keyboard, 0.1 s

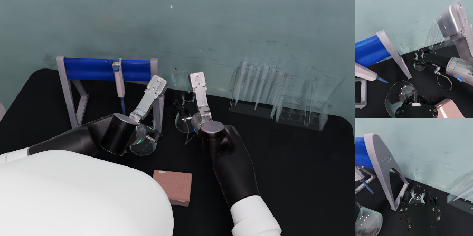R 39 857 733, -22 42 88, 97 0 24, 68. L -71 844 605, 25 77 60, 86 11 -49, 7. Camera 983, 0 79 61, 100 0 0

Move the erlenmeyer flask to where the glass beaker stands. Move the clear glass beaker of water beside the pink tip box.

R> z2 L> x7
